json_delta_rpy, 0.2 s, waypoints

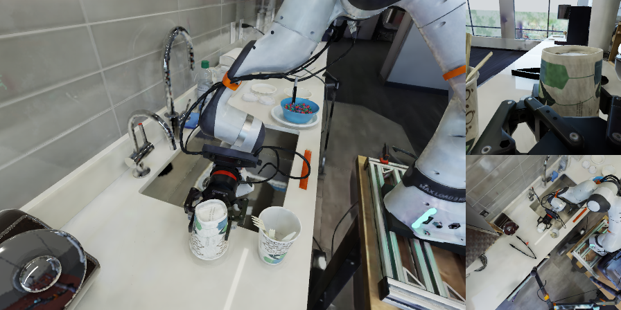R 456 325 86, -20 98 -3, 98 20 4, 74. Camera 326 568 500, 27 -75 -61, -93 -38 5

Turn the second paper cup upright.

{"arm": {"position": {"x": -0.5, "y": -19.8, "z": 9.2}, "rotation": {"roll": 5.1, "pitch": -12.6, "yaw": 2.1}}}
